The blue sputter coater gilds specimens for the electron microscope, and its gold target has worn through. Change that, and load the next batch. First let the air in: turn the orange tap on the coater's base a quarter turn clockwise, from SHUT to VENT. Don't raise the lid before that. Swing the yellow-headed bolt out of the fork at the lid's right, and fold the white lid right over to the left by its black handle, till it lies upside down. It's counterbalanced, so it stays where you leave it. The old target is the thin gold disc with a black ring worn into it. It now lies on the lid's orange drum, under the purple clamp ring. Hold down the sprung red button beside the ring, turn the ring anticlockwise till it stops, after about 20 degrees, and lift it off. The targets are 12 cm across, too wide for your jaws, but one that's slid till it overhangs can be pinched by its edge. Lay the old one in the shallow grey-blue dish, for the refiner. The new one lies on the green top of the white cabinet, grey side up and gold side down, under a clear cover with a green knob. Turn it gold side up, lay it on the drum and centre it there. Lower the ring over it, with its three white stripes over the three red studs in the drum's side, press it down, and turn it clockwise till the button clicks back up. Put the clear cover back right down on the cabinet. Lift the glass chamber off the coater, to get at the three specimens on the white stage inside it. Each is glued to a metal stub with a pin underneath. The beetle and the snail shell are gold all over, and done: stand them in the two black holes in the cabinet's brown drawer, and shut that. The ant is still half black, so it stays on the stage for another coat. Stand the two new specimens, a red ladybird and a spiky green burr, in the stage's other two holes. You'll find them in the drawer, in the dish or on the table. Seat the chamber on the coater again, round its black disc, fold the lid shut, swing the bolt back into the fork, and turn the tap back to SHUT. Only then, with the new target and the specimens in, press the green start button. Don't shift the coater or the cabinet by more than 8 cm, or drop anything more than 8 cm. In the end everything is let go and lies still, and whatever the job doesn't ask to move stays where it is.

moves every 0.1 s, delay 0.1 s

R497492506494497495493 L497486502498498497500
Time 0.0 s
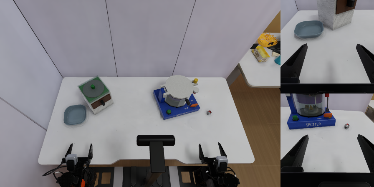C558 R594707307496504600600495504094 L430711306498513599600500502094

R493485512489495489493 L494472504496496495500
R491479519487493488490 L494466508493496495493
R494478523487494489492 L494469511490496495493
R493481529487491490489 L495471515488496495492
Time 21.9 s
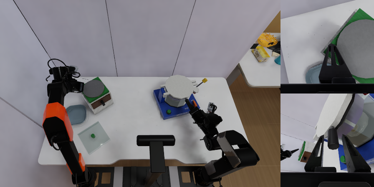C558 R570698363459510591548587512034 L419692387515574565597500477000

R500498502500500500465
R500499501500500500465
R500499501501500500480
R500499501500500500481
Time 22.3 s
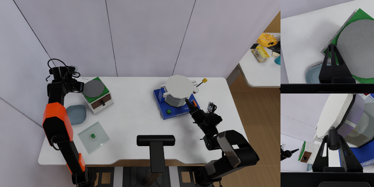C558 R570697363459510591548587513019 L419692387515574565597500477000

R500500500500500500481
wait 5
R498493500502500493490
R497487499504500486490
R494480499507500483490
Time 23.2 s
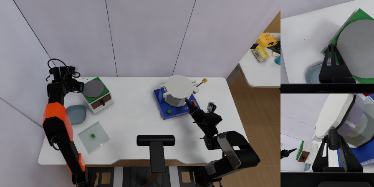C558 R570698363460512591554583513019 L419692387515574565597500477000

R492476498508499483490
R489473497509499483490
R487472496509499483490
R484473496509498483490
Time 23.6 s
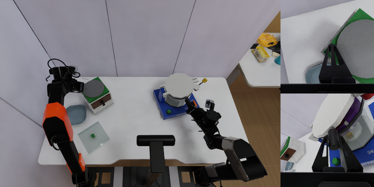C558 R569693363465517592575564516019 L419692387515574565597500477000

R482473495509497483490
R480475495509497484490
R478476494509496484490
R475478494508496484490
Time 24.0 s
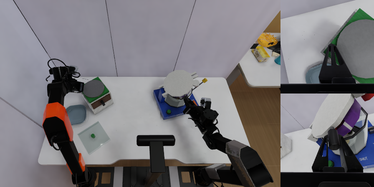C558 R566686362471517594590539520020 L419692387515574565597500477000

R474479493508495484490
R472481493508494484490
R471483493508494484490
R469485492507494484490
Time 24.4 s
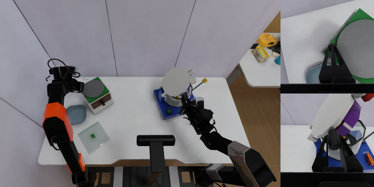C558 R561681361476516596597511522019 L419692387515574565597500477000

R469486491507494485490
R468489491507493485490
R467491491507493485490
R466493491506493485490
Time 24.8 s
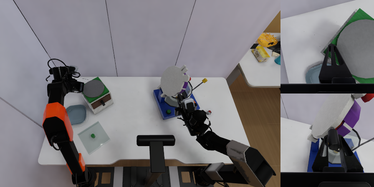C558 R555677359480513597596481522019 L419692387515574565597500477000

R466496491506493485490
R466498491506493484490
R466501491506493484490
R467503491506492485490
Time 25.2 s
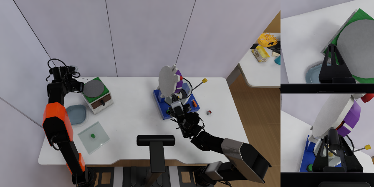C558 R547676357482509598587455520019 L419692387515574565597500477000

R468505491506492485490
R469508491507492485490
R469510491508491485490
R470512492507491485490
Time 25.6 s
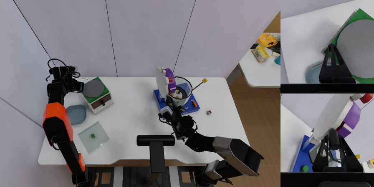C558 R540676355479503598572433517019 L419692387515574565597500477000

R472514492506491484490
R474516492506491483490
R475518493506491483490
R476519493506491483490
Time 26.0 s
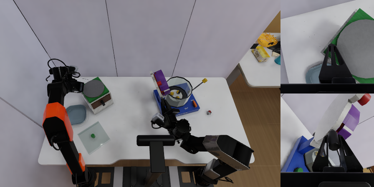C558 R533678353473498596553416513019 L419692387515574565597500477000

R478520494505491482490
R480522494504492482490
R482522495505492482490
R483524495504492481490
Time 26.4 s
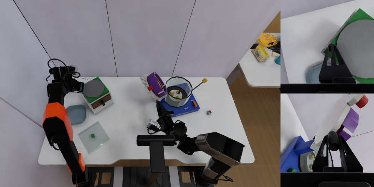C558 R527683351465495593530405506019 L419692387515574565597500477000

R485525495503492481490
R487526496503493480490
R489527496503493480490
R491528497502493480490
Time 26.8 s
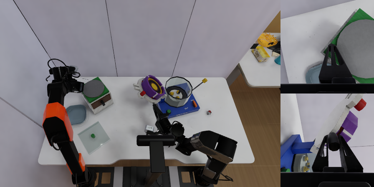C558 R522689350456498590504400499019 L419692387515574565597500477000

R493529497502493480490
R495529497501493480490
R497530498501493480490
R499523499499496486490
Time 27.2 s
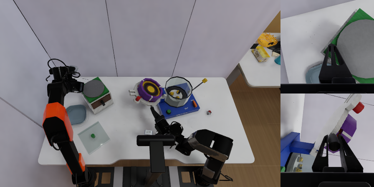C558 R519695349449503586479403491020 L419692387515574565597500477000

R501522499498497488490
R502522500499497487490
R502522500499498488490
R503518500498499491490
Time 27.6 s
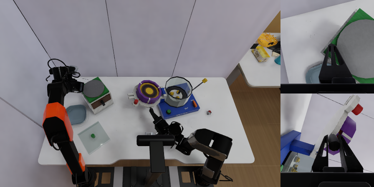C558 R519700349446509584466407488020 L419692387515574565597500477000

R503518500498499492490
R504518500498499492490
R504519500498499491490
R505520501498499491490
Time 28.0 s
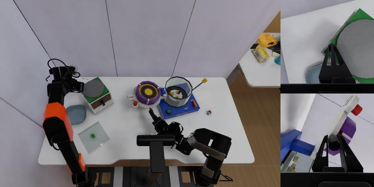C558 R519702349445512583459410486020 L419692387515574565597500477000

R505519501498499492490
R505517501498500494490
R505514501497501496490
R505512501497501497490
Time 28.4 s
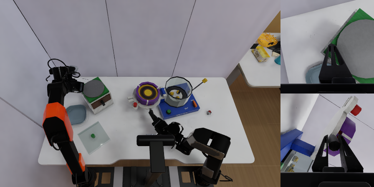C558 R519704349445514582454412484020 L419692387515574565597500477000

R505512501497501497490
R505511501498501497490
R505511501498501497490
R505511501498501497490
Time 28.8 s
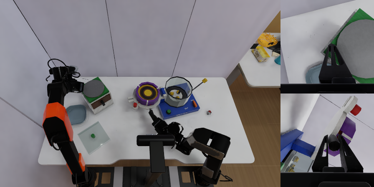C558 R519705348444514582454413484020 L419692387515574565597500477000

R505511501498501497490
R504511500498501497517 L500503500
R505510501498501497517 L499507501
R504510501498500497513 L499508500
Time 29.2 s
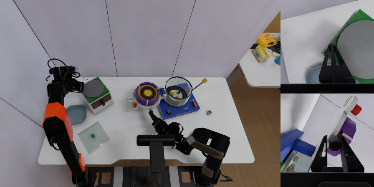C558 R519706349445515582453413485028 L419692387515574566597500477000

R501503500 L500507500
R509497488 L500506500
R516493476 L500506500
R515488479495502505500 L500506499
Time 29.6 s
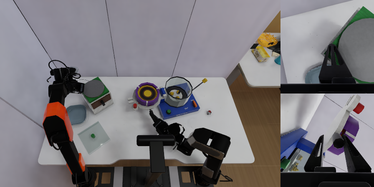C558 R522707347446518582451414487035 L419695388515574565597500478000

R509485489491502511500 L500506499
R505481499490503513500 L504505498
R502477504490504515500 L507503496
R501476506489504516500 L510503495
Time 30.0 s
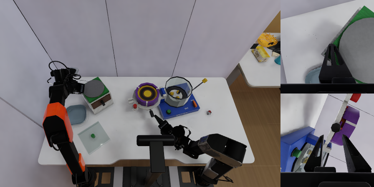C558 R527705343448524582462408503035 L419695388514573567597501478000

R501477506489504516500 L514503494
R502477507489504516500 L516503494
R502477506489504516500 L517503494
R502477507490505516500 L517503494
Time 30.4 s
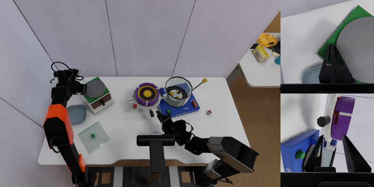C558 R528699345449530581483405524035 L422695386514573567598501479000

R501478507490504516500 L517503494
R500480508489504515500 L516503494
R501480509489504515500 L516503494
R500480509489504516500 L516503494
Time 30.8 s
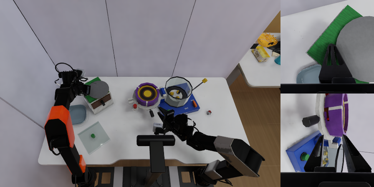C558 R529694348449534579504410542035 L427695385514573567598501479000

R500482510489505516500 L517503494
R500482513489504515500 L511495496
R499482515489504515500 L506487497
R499483521489505515500 L508483497500502499500
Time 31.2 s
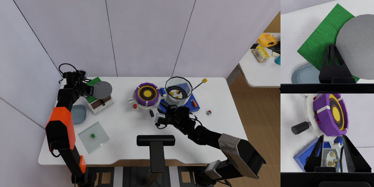C558 R530689352447538576526422557035 L432695383514574566598501478000

R497486524489504515500 L514482496502504499500
R496489528489505515500 L526489491502506499500
R494491530489505515500 L534492487503508499500
R493492531489504515500 L539495484504509499500
